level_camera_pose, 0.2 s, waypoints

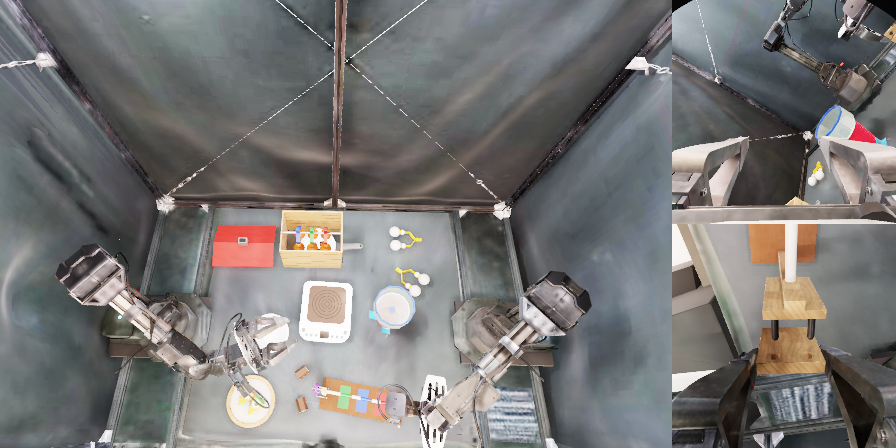R 247 1071 1, 4 100 -1, 18 0 98, 44. L -93 943 170, 96 -8 28, 21 86 -47, 68. Camera 1233, 2 90 43, 100 -2 0
R562768250504600499518500598044 L477736292596492528521586453068

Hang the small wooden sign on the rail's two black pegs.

R562768250504600500518499598030 L476736292596493528520586454069
